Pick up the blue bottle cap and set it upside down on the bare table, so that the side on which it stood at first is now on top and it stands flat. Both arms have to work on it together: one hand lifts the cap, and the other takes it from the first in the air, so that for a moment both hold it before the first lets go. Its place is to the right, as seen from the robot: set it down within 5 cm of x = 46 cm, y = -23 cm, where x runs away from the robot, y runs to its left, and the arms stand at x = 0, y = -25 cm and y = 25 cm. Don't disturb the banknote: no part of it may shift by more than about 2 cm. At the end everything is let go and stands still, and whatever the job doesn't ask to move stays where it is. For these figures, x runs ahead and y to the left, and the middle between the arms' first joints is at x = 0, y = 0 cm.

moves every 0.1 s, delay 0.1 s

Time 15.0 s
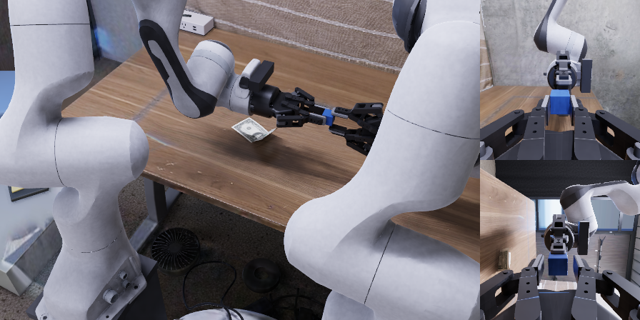C545 R552672458408500540500400500036e574570381 L548671460591500459459500409023e441572442

R501501502500501500466
R501500500500501500475
R502500500500501500476
R502500500501501500476
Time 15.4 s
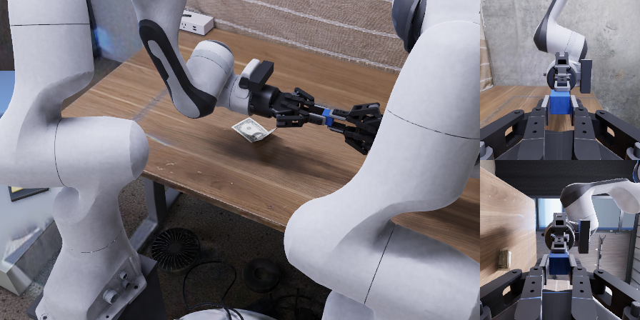C545 R552672458409500541500400500023e574570381 L548671460591500459459500409023e441572442

R502500501501500500476
R502499501
R502499501
R502500501
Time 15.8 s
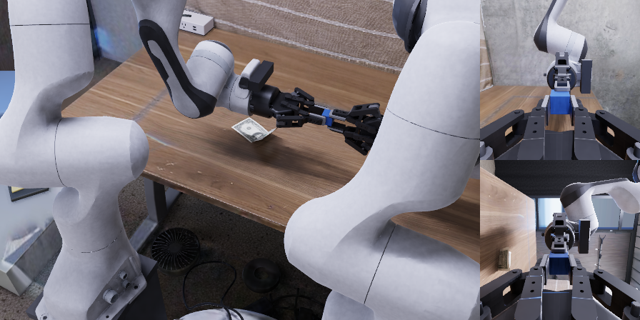C545 R552672458409500541500400500023e574570381 L548671460591500459459500409023e441571442

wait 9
L500501499499501500528
L500501499499501500528
L499501499499501500536
L499500500500501500528
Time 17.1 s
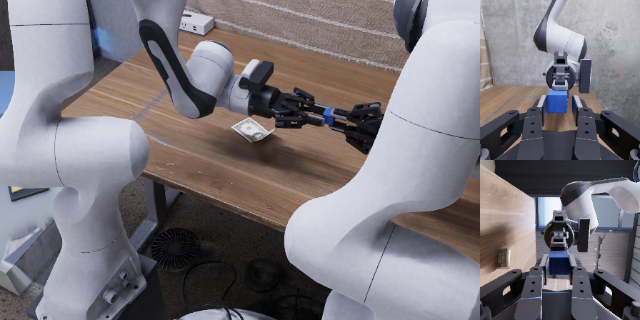C545 R553672459409500542499400499023e574570381 L548671460591500459459500409036e441571442

R502502495497499497490 L496499504500500500531
R507503491495499494490 L493499506500500500522
R516505487492499486490 L485499509500500500526
R522504483489498480490 L478499512500501500517
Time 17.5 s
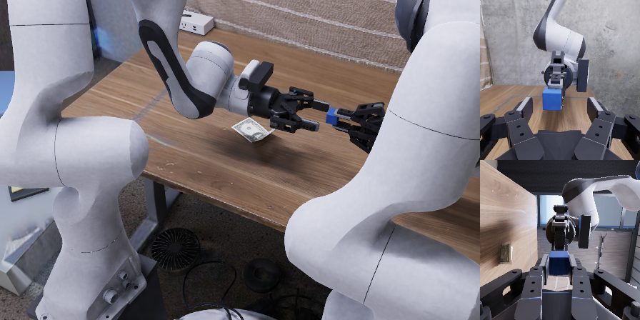C545 R556673459410503543496400500023e574570380 L548672460591500459459500409070e440571442

R525501482487498476490 L473499513500501500513
R524498481486499475490 L471499514500501499507
R521500481485499474490 L474499512
R519503479485500474490 L478499509
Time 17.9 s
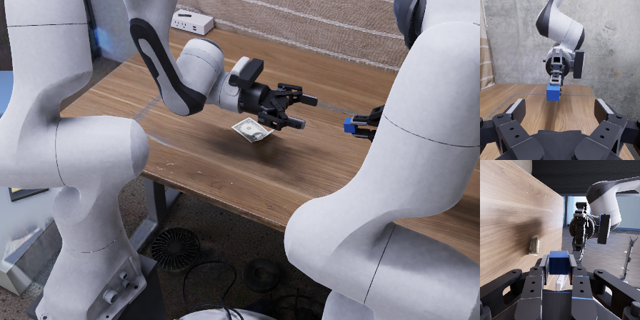C545 R567676455414531540471405511023e570564373 L541672464591500459459500409085e438571442

R517508479485500474490 L485499505
R517511478485500475490 L491498502
R517514479485500475490 L494498500
R517517480486501475490 L495498500
